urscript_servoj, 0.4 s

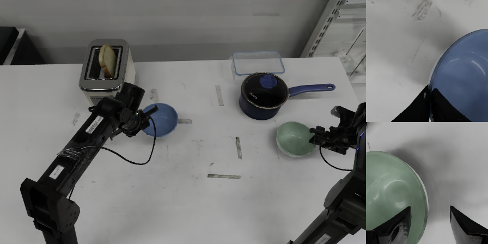R joints -34 113 98 -66 -19 -14, 372 -481 61, 29 20 -94, -27 -92 -28, 40. L joints -25 113 107 -62 -2 -52, 425 116 110, 34 -11 -93, 43 -86 26, 4. Camera -7 -22 870, 51 0 -86, -2 -100 -1
servoj([-0.5875, 1.9640, 1.7134, -1.1511, -0.3358, -0.2509]) # right
rq_move(139) # right
servoj([-0.4350, 1.9659, 1.8635, -1.0872, -0.0366, -0.9071]) # left
rq_move(245) # left

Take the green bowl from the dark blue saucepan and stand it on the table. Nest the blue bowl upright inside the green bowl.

servoj([-0.5728, 1.9571, 1.6441, -1.0697, -0.3279, -0.2308]) # right
rq_move(203) # right
rq_move(255) # left
